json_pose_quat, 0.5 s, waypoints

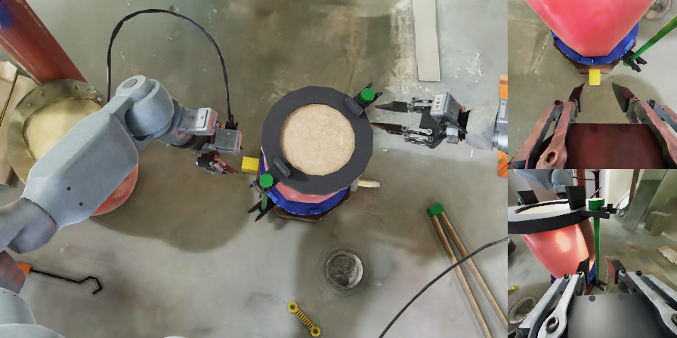R 515 -126 221, 9 91 -40, 100 -9 0, 34. L 418 128 84, 1 -51 -86, -100 -3 0, 50. Camera 133 39 1247, 23 4 -97, 18 -98 0
{"right": {"position": [0.515, -0.126, 0.221], "rotation": [0.370, -0.617, -0.564, -0.407], "gripper": 0.034}, "left": {"position": [0.418, 0.128, 0.084], "rotation": [0.184, 0.693, -0.671, 0.187], "gripper": 0.050}}

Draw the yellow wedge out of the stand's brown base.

{"right": {"position": [0.516, -0.126, 0.221], "rotation": [0.369, -0.617, -0.563, -0.408]}, "left": {"position": [0.423, 0.111, 0.030], "rotation": [0.188, 0.693, -0.670, 0.190]}}
